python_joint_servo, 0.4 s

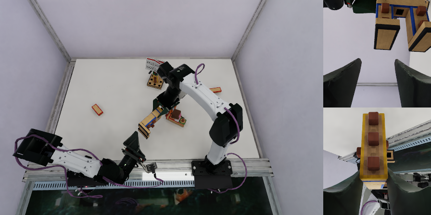R joints 36 101 97 -81 -20 81, 218 -37 205, -12 32 -94, -71 -69 -14, 31. L joints -107 74 17 60 -75 99, 103 53 210, 85 -53 2, 7 7 -100, 49. Camera -154 -36 928, 48 -3 -88, -2 -100 2
right.servo_j([0.620, 1.766, 1.698, -1.413, -0.347, 1.417])
right.gripper.move(0.031)
left.servo_j([-1.873, 1.287, 0.299, 1.054, -1.311, 1.729])
left.gripper.move(0.049)

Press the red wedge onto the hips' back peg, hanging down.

right.gripper.move(0.000)
left.servo_j([-1.851, 0.974, 0.286, 0.701, -1.312, 1.730])
left.gripper.move(0.050)
